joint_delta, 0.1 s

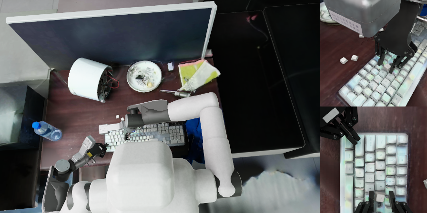R joints 79 4 -108 -91 77 54 0, 291 150 42, 1 30 -96, 100 1 1, 25. L joints 56 34 -24 -120 -11 9 -49, 243 251 41, 49 -57 -66, -76 -65 0, 0. Camera 5 -33 1188, 35 -2 -94, -9 -100 -2

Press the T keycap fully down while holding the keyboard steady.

R501500502497503504497505 L494501506507502497502500
